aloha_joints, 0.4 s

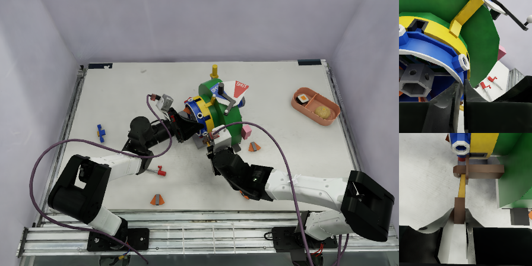R joints 62 77 41 4 32 18, 245 -14 131, 81 38 -45, 43 -90 1, 14. L joints -24 89 35 59 39 -34, 323 34 200, 47 -88 6, -77 -37 53, 5. Camera -165 18 971, 51 2 -86, -1 -100 -2
[-0.413, 1.556, 0.607, 1.029, 0.681, -0.602, 0.06, 1.075, 1.348, 0.723, 0.077, 0.561, 0.317, 0.17]

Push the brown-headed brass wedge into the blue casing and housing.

[-0.413, 1.556, 0.607, 1.029, 0.681, -0.602, 0.00, 1.062, 1.370, 0.746, 0.073, 0.548, 0.307, 0.00]
